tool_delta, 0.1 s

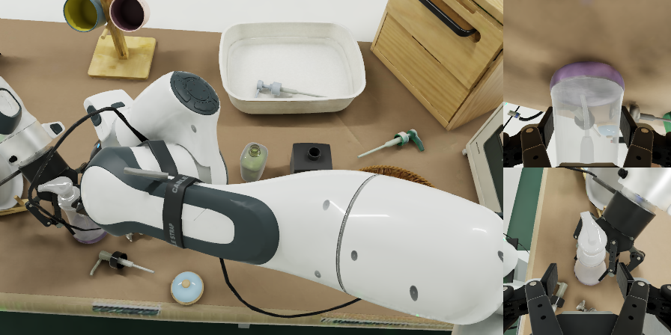R -270 658 348, -63 77 2, 4 1 100, 68. L -309 809 353, 49 72 -49, 70 0 71, 69. Camera 851, 3 86 52, 100 -4 0

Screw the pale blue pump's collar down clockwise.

R502504535499501500499 L500500500500500500461
